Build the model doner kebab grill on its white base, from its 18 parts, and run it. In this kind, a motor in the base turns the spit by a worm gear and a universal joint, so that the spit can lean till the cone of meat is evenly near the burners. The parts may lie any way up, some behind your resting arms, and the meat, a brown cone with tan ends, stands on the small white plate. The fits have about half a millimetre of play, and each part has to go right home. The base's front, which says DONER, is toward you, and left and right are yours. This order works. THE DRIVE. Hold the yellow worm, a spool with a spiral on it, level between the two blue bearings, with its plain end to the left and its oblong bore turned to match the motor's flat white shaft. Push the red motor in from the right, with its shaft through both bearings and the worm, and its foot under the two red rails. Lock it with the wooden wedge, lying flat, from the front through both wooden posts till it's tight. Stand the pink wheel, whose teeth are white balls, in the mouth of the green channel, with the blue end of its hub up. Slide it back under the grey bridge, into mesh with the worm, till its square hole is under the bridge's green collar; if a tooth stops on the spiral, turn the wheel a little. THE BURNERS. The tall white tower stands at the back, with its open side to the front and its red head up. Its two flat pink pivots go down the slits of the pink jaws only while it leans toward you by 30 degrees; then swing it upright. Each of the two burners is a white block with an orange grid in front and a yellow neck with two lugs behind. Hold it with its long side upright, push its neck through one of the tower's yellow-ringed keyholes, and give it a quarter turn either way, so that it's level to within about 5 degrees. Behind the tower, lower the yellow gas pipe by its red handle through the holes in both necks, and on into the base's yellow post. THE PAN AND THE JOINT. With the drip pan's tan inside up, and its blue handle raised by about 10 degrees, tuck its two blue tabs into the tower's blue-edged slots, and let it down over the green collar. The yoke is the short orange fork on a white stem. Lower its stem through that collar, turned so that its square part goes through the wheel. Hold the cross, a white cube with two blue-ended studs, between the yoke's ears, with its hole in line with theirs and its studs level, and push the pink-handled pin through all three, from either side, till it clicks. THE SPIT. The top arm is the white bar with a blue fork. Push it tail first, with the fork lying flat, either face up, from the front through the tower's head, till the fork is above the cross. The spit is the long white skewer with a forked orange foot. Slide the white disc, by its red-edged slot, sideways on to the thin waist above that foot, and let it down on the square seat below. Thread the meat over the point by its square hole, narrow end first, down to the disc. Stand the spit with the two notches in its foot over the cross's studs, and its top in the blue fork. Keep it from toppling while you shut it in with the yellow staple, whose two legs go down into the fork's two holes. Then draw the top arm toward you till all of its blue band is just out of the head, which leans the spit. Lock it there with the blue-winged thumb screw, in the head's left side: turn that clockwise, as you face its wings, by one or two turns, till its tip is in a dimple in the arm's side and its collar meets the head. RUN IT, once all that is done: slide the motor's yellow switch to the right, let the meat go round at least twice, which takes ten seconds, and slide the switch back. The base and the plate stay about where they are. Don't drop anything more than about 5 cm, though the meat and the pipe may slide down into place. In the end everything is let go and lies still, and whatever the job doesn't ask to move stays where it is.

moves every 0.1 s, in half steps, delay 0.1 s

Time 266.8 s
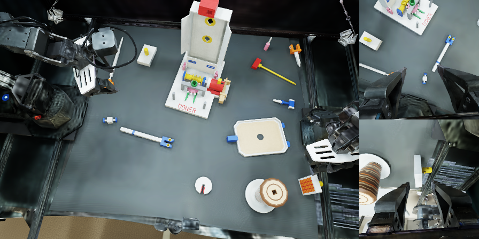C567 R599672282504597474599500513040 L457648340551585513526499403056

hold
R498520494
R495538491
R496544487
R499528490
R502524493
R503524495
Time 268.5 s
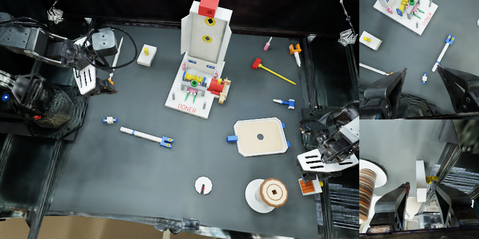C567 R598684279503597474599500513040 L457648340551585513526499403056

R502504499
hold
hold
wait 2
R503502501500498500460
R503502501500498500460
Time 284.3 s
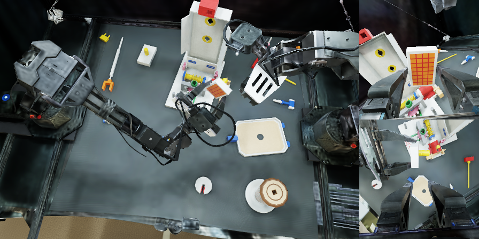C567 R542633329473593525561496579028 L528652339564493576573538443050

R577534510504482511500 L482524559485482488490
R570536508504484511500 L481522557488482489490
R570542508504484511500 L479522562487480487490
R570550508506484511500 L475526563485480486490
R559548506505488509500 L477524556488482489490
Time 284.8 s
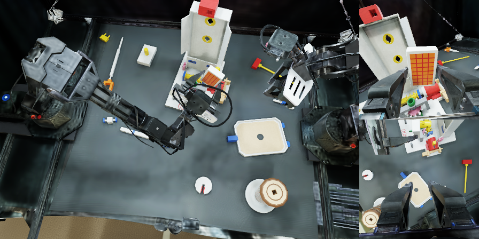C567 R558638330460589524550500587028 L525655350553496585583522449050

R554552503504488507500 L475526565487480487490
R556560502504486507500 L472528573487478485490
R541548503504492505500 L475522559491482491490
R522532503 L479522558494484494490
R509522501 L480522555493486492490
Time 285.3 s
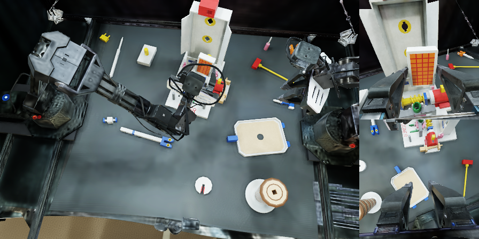C567 R568646331451584523542500591028 L521658363540499592591506460050

R504518501 L484518552495488491490
R503516501 L484516541497490497490
R503516501 L492514534499494503490
R503516501 L499512528
R501512502 L501510529
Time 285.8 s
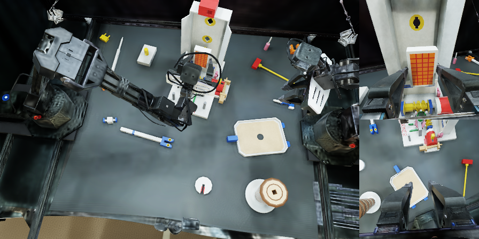C567 R569646331451584523542500591028 L519659371534500594594499466050

R500510500 L503508528
R501506502 L504508524
L504508520
L504506518
L504504518
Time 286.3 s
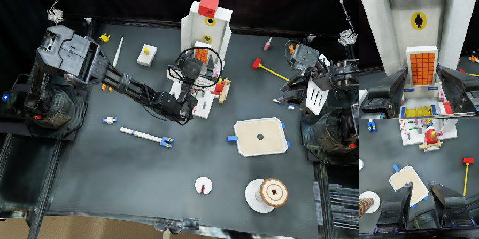C567 R569648331452585523542500591028 L519660375534500594594500466050

L504504518
L503506516
L503504509
L502504506
L502504506
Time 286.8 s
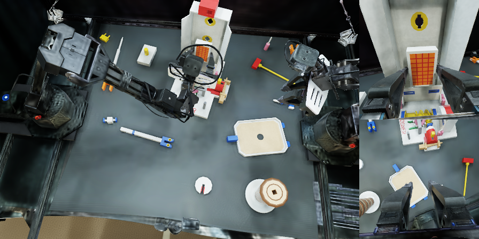C567 R569648331452585523543500591028 L520660377534500594594500466050

L500504506
L500504506
L499504503
hold
hold
hold
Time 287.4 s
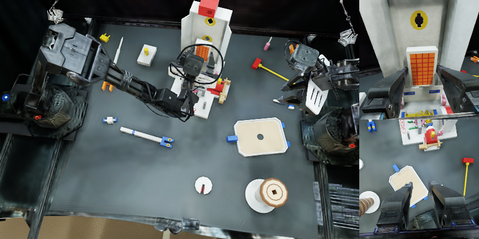C567 R569648331452585523543500591028 L520661378534500594594500466050

hold
L501500504
L503500508
L504500513
L503500516
L504498511
L504498505
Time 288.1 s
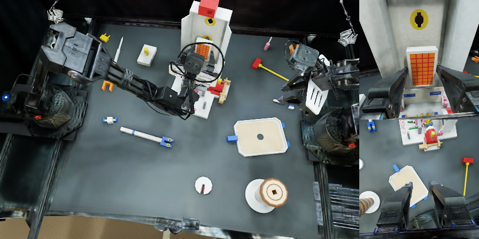C567 R569648331452585523543500591028 L521661379534500594594501466050

hold
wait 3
L501498502501498497490
hold
hold
hold
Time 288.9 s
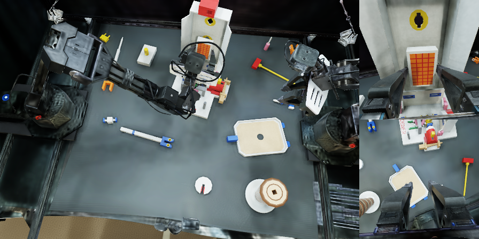C567 R569648331452585523543500591028 L521661380533500594594501467050

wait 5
L501500504
L503500508
L503500509
L504500511
L505500509
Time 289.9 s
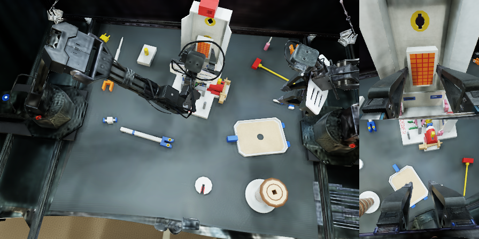C567 R569648331452585523543500591028 L521660381533499594594500467050

L504500511
L506500511
L505498515
L505500515
L506498517
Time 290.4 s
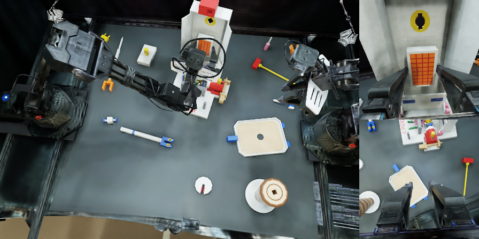C567 R569648331452585523543499591028 L522660383533499594594500467050

L507500515
L506500513
L504498513
L505500509
L505500509
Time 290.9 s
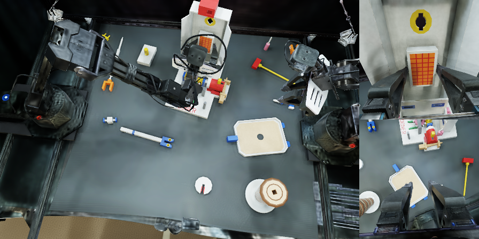C567 R569648331452585523542499591028 L523660386533499594594500467050

L503500509
L503500509
L504498507
L504500505
L503498503
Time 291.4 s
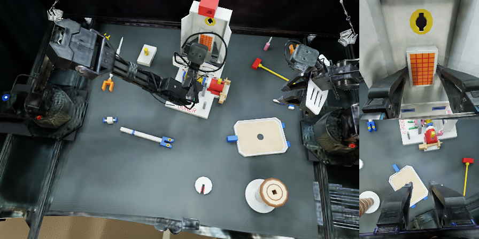C567 R569648331452585523542499591028 L523660388533499594594500467050

L500500500
L500500500
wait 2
L501500502511500534490
L501498502525498568490
L502500499531498587490
L500498500532498588490
L499498498530498591490
L499500498530498591490
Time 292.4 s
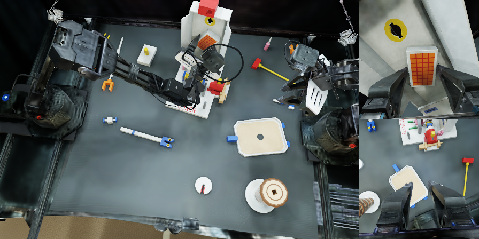C567 R569648331452585523542499591028 L523661388533499594578557474050

L501498497530498589490
L500500500530498589490
L501500497530498589490
L501498496530498589490
L499498498518498553490
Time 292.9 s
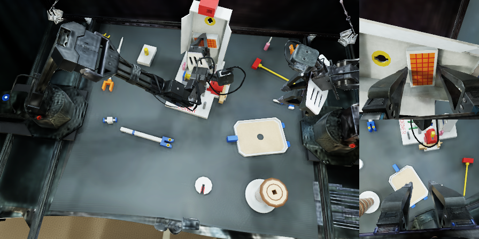C567 R569648331452585523542499591028 L523661388532499595516599495050

L501500497506500519490
hold
hold
L501500496
hold
L501500497500500500518
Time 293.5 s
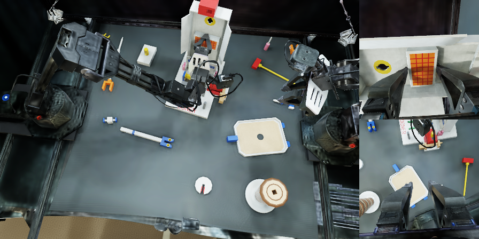C567 R569648331452585523542499591028 L523661388532499595500600501050

L501500496500500500518
L499500498500500500515
hold
hold
hold
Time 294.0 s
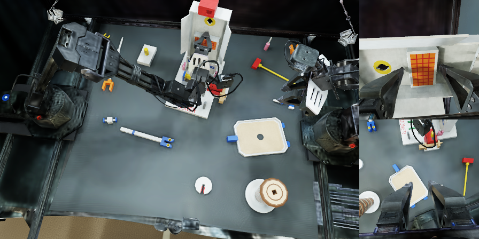C567 R569648331452585523542499591028 L523661388532499595500600501066

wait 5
L489490474499500498500
L477482449498500494500
L473476439500500494500
L483436438497502484500
L489400449496502476500
L485376456492502471500
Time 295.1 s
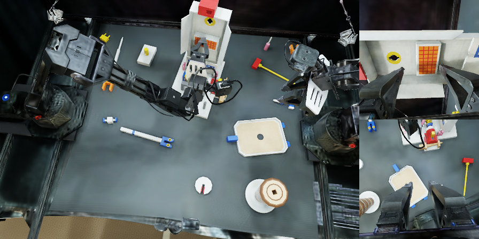C567 R569648331452585523542499591028 L520655378532498595505600500066

L481374462492502469500
L480372467489504468500
L478372472489506468500
L470372479490504470500
L464370480487504468500
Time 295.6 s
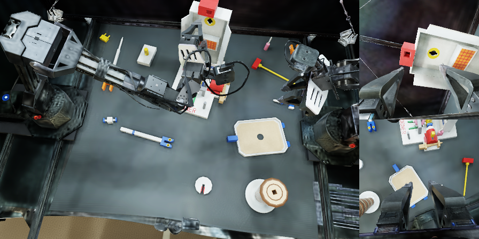C567 R569648331452585523542499591028 L516630372533498594527596493066

L453384499482498470500
L446396516477492474500
L446438541472482486500
L451476561468476498500
L468496551477482501500
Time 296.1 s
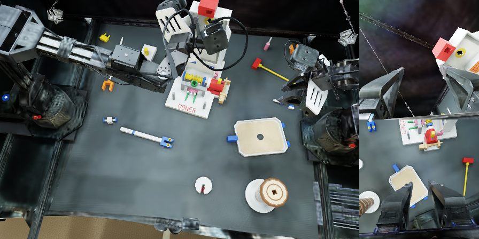C567 R569648331452585523542499591028 L506610373528508596542588480066

L471510552476482504500
L470518554472480505500
L463524561465476508500
L459526566462474506500
L463528559460478505500
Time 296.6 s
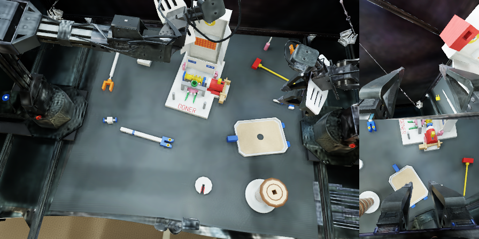C567 R569648331452585523542499591028 L499614386511531595542585468066

L467532553460480505500
L472530547459484503500
L474530542456486502500
L479530539456488500500
L480526536455490498500
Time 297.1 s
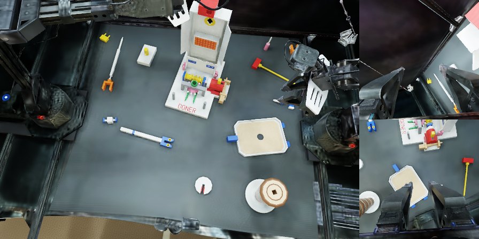C567 R569648331452585523542499591028 L491620396498559581545572448066

L485522530456494494500
L487516530455496492500
L492508528456500487500
L496504527457502485500
L501498523460506482500
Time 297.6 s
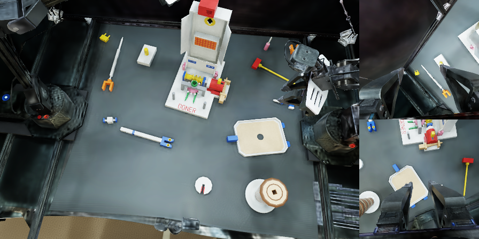C567 R569648331452585523542499591028 L486623402499583556551548429066

L504494524459508480500
L505514521458510482500
L505534521458512487500
L504560513466508499500
L502576506473504507500
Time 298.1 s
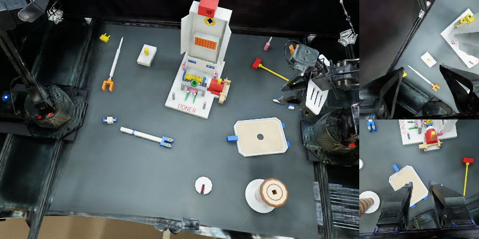C567 R569648331452585523542499591028 L485625407511595528550519416066

L499588498475504515500
L497568499483504512500
L491568497485502513500
L485580494482502516500
L485592492481502519500
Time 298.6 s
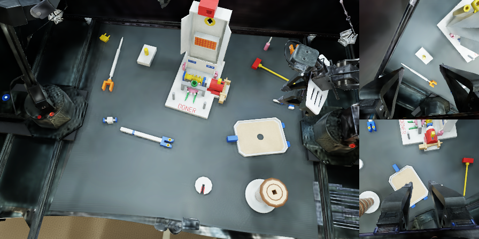C567 R569648331452585523542499591028 L484639406504599514548510413066

L488568496485500513500
L485568494486500515500
L482576491482502516500
L477590487479502520500
L482564491485500513500
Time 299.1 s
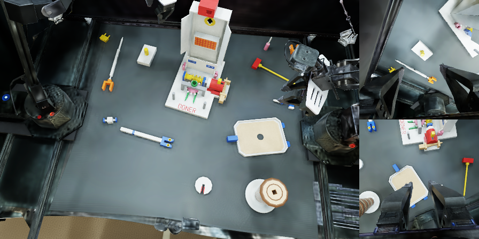C567 R569648331452585523542499591028 L481654404492600503547506412066

L479562488485500513500
L476562485484500514500
L475568483484500516500
L479556488487500513500
L482548491490500508500
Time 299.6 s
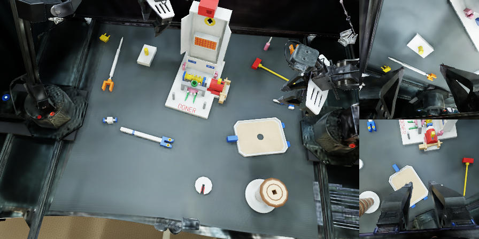C567 R569648331452585523542499591028 L476666402481598493547503412066

L487542492491500505500
L487540494493500504500
L489534493
L492530494
L492528494
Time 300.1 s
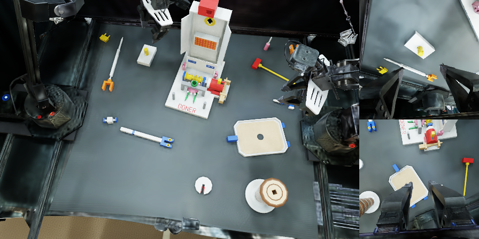C567 R569648331452585523542499591028 L474672400478597490547502412066

L492526494
L490528495494500502500
L492522496
L495516497
L495514497
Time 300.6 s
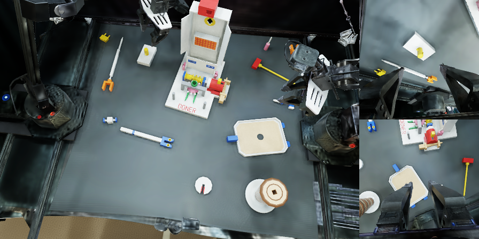C567 R569648331452585523542499591028 L474675400478597489547501412066

L495512497
L495512497
L496510499
hold
L498504501
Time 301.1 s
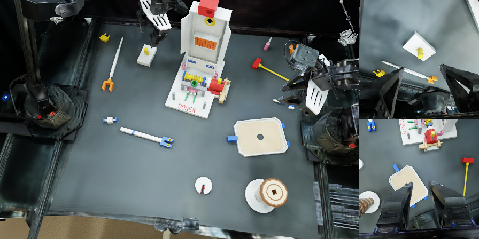C567 R569648331452585523542499591028 L473676400478597488547500412066

hold
hold
hold
hold
L497520497501500502474
L492538494501502502474
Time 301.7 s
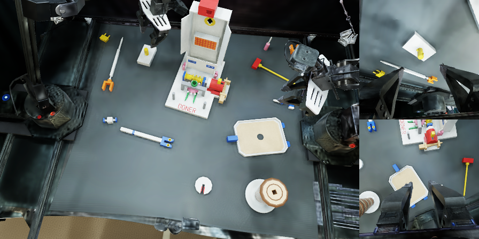C567 R569648331452585523542499591028 L473677400478597488547500412060

L492542494501500502485
L492538494
L494530496
L495520497
L495516497
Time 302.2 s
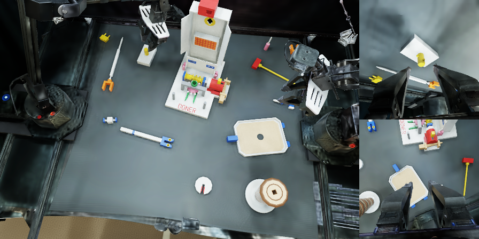C567 R569648331452585523542499591028 L471685399477596487547500412040

L495516497
L495518497
L496516499
L496514499
L495516497
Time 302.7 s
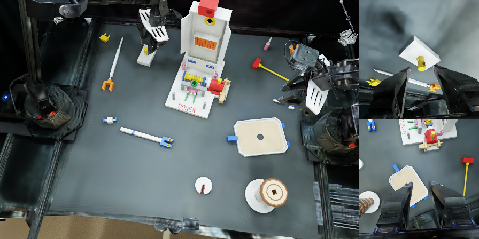C567 R569648331452585523542499591028 L470688398477596488546500411040

L496510499
L496506501
L498502501
hold
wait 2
L497500499500500500460
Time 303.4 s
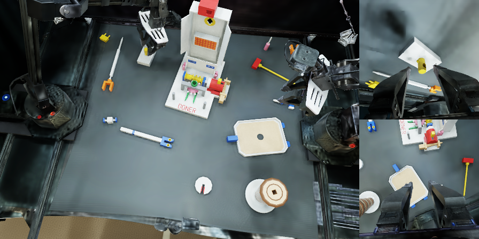C567 R569648331452585523542499591028 L470690398477596488546500411040

L500500500500500500460
L498500501500500500475
L500498500500500500485
L500498500500500500485
L498500501500500500485
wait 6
R485498482496494495538 L507470496501498496490
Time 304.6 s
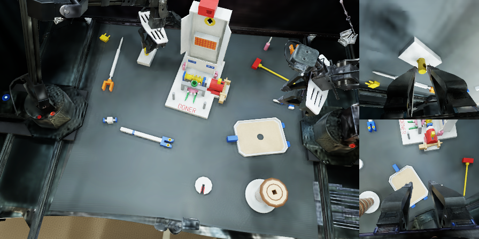C567 R569648331452585523542499591028 L470690398477596488546500411016

R473494465494488489538 L512442492502498493490
R465488451493484485524 L521418487503498489490
R458486436492478482505 L532418470502494480490
R454490427493476479500 L537426452497490473490
R462492437494480481500 L534442451496490476490
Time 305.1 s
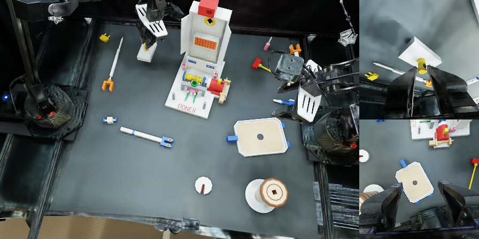C567 R563648323460590515534499594066 L471679395484598487550497414016

R470498449500480481500 L530446444492492477490
R475502458504480482500 L531442441492490475490
R478504461507480483500 L530442444494490477490
R486508477513480481500 L530442439492490475490
R491512492517480482500 L531440435491490473490
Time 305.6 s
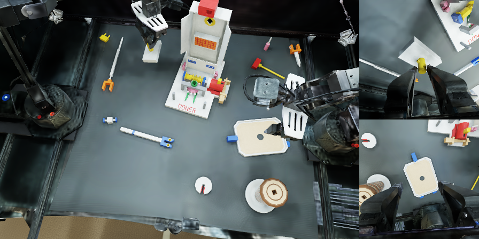C567 R558650313473596512519493598066 L476667385502598482556484419016

R494512502516482484500 L528444440490492476490
R497512509518484485500 L528444438490492476490
R498510513520484485500 L528446432487492475490
R500510513518482485500 L528446432487492475490
R501508515518482485500 L532450430484494478490
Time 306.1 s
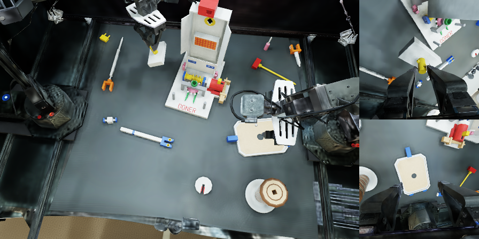C567 R558655315485596522504478597066 L481656373521595476559468426016

R501508516520482485500 L533456423483498480490
R501508516521484487500 L534458425483498480490
R499504515521484487500 L535464421482500483490
R499504517520482485500 L536466418480502485490
R499504517518482485500 L535472416479504488490
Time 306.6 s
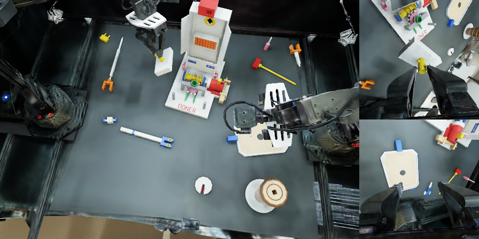C567 R558658319494593535488464593066 L487647360534588466557452433016

R499502517518484485500 L534472413479504488490
R499500517520484485500 L532474413478504491490
R499500515520484483500 L530474414478506491490
R497500516520482483500 L528474413477506493490
R496498514520482485500 L527470411477506493490
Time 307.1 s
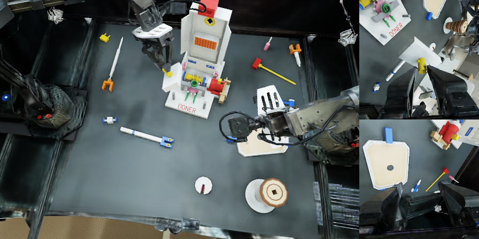C567 R559661323501588548471454584066 L493642343539579453552439441016

R496496514518484485500 L525470416477504493490
R496496514520484483500 L521470413477506493490
R495496516521482482500 L519468411475506496490
R496492514520484485500 L516472421480504496490
R494492513521482482500 L513470420478504497490
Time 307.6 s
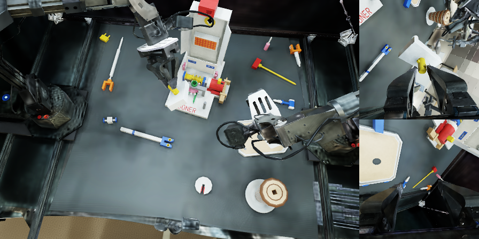C567 R558662327506579561454448572066 L497636327541569440549428450016

R493492517527478478500 L510466417475506496490
R489492516528478476500 L507474439482506497490
R489490516530478475500 L504484463491504497490
R486488515530478475500 L505492484
R485486513530478475500 L503492491
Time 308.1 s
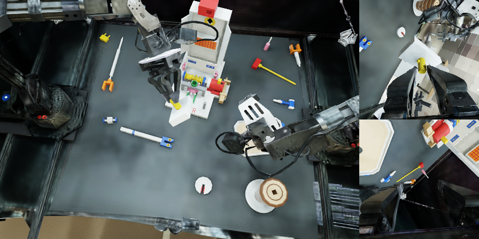C567 R556663331509565576434447553066 L498632316540562433548423457016

R484482510532476475500 L503494491
R480478509532476475500 L503494491
R477476508532478475500 L501496491
R473474509532478477500 L502496493
R470468510533478478500 L503498495
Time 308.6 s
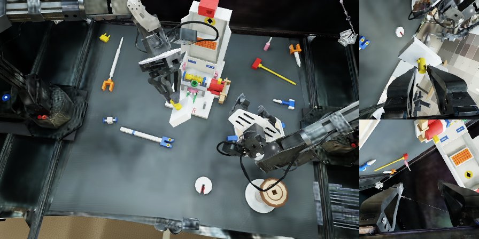C567 R553661334506545589415455528066 L498632315540561432547422458016

R467464509533478478500
R465462508535478478500
R464458506535480478500
R462460500535480480500
R459460497535480480500
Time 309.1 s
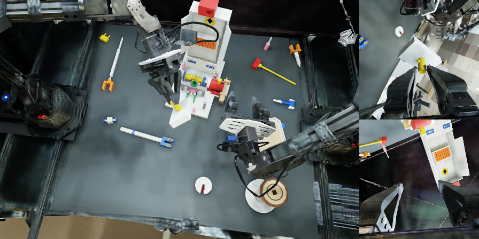C567 R545657337497522598405469504066 L498632315540561432547422458016

R459458491535480480500
R458458489537480479500
R459460484538480481500
R459460480538482481500
R460460475538482481500
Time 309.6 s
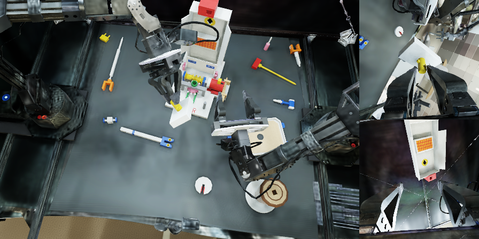C567 R536652336484498599402490483066 L498632315540561432547422458016

R459462472538482481500
R459464467539484483500
R460466463539484485500
R463468458541484484500
R463470453541484484500
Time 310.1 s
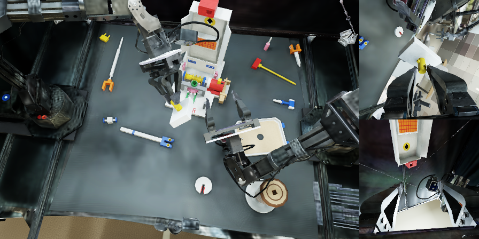C567 R527648330469475592405514472066 L498632315540561432547422458016

R464472449541484484500
R465474444542486486500
R467478439542486488500
R470480436542484488500
R472482436543484490500
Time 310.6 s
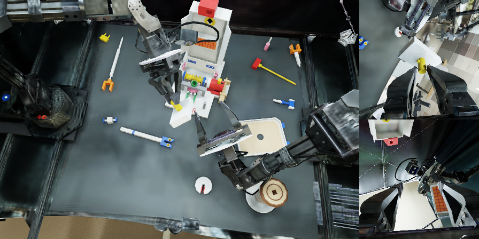C567 R518646321454455577413538469066 L498631315540561432547422458016

R475484437541486490500
R479486437538486494500
R483486444533488497500
R490488451527490499500
R490478472517494501500
